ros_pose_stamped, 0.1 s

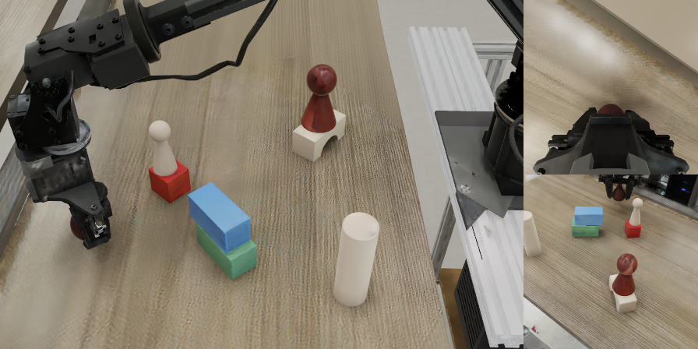R 431 118 45, 0 0 -100, 52 -86 0, 31. Camera 266 493 460, 2 -72 -69, -100 -2 0
pose: {position: {x: 0.4314, y: 0.1182, z: 0.0454}, orientation: {x: 0.963, y: 0.269, z: 0.001, w: 0.001}}
gripper: {position: 0.0315}

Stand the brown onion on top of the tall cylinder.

pose: {position: {x: 0.3899, y: 0.1282, z: 0.0812}, orientation: {x: 0.964, y: 0.265, z: 0.001, w: 0.001}}
gripper: {position: 0.0210}
